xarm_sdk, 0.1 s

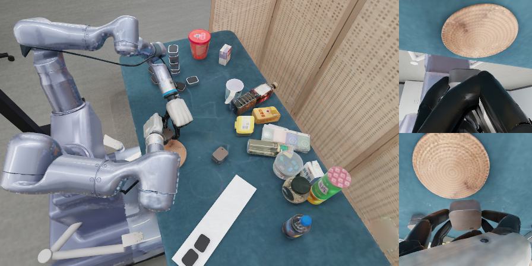R 273 3 110, 38 8 -92, -21 98 0, 46, tips 8 92 122, -3 130 144, -13 80 91, -31 83 85, -46 81 73. L 299 11 108, -65 -20 -74, 30 -95 0, 46, tips 13 92 121, 31 131 139, 33 73 86, 42 80 64, 58 79 56. Camera 252 -503 907, 17 50 -85, 95 -32 0
right.set_servo_cartesian([273.4, 3.3, 110.0, -179.9, 22.7, -168.0])
right.set_gripper_position(371)
right.move_thumb(8.2, 92.3, 122.1)
right.move_index(-2.5, 130.3, 144.3)
right.move_middle(-13.3, 80.2, 91.4)
right.move_ring(-30.9, 83.2, 84.9)
right.move_little(-45.6, 81.5, 73.3)
left.set_servo_cartesian([299.3, 11.0, 107.6, -179.8, 42.6, 17.5])
left.set_gripper_position(373)
left.move_thumb(13.0, 92.3, 120.6)
left.move_index(30.6, 131.1, 138.5)
left.move_middle(32.6, 72.6, 86.1)
left.move_ring(42.2, 80.1, 64.3)
left.move_little(57.5, 79.4, 56.4)

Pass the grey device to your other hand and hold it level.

right.set_servo_cartesian([273.4, 3.3, 110.0, -179.9, 22.9, -167.9])
right.set_gripper_position(488)
right.move_thumb(8.2, 92.2, 122.3)
right.move_index(-2.5, 131.0, 144.4)
left.set_servo_cartesian([299.2, 11.0, 107.7, -179.8, 42.6, 17.5])
left.set_gripper_position(209)
left.move_thumb(13.2, 91.8, 121.3)
left.move_index(30.6, 131.8, 138.6)
